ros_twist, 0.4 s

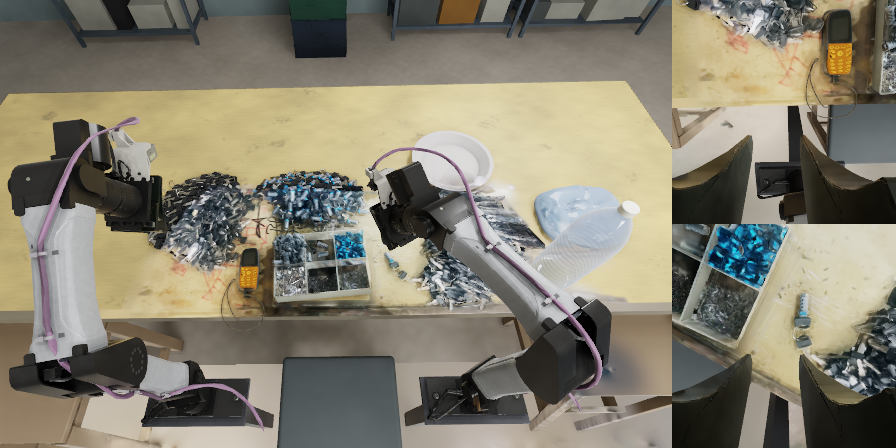R 315 -129 197, 49 29 -82, 51 -86 0, 34. L 277 350 316, 46 -1 -89, -3 -100 0, 35. Camera -86 -16 895, 53 1 -85, -1 -100 -2

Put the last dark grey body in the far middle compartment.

right_twist: {linear: {x: -0.001, y: 0.001, z: -0.001}, angular: {x: 0.00, y: 0.00, z: 0.01}}
right_gripper: {position: 0.035}
left_twist: {linear: {x: 0.000, y: 0.000, z: 0.000}, angular: {x: 0.00, y: 0.00, z: 0.00}}
left_gripper: {position: 0.035}
